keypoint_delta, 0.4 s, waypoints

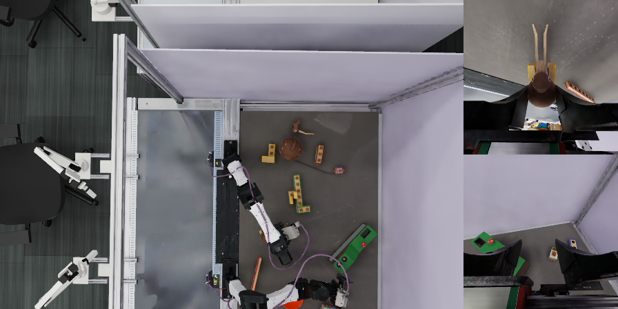R 491 1799 -585, 97 11 -20, -20 1 -98, 77. L 138 1899 -353, 8 99 7, 43 3 -90, 54. Camera 2009, -3 100 2, 100 3 0

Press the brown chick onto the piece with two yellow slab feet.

R506567492497532458471530475 L464520491534486552573490480
